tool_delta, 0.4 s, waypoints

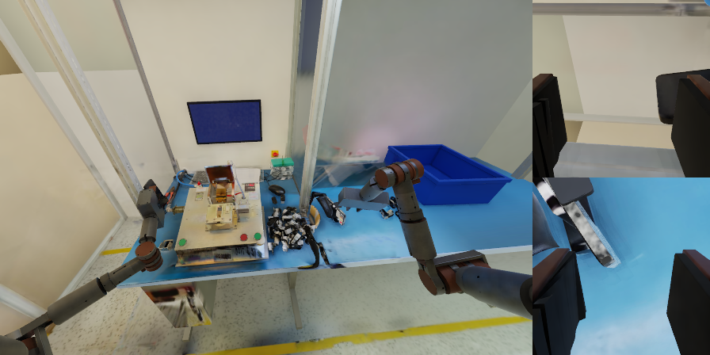R 348 530 544, 11 87 49, 98 0 -22, 32. L -494 492 612, -35 -8 93, -3 100 8, 40. Base. Head 0 34. Camera 684, -1 57 82, 100 2 0

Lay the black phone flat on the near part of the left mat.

R500500500500500500499 L461499482500496500501 B510496477 E500499
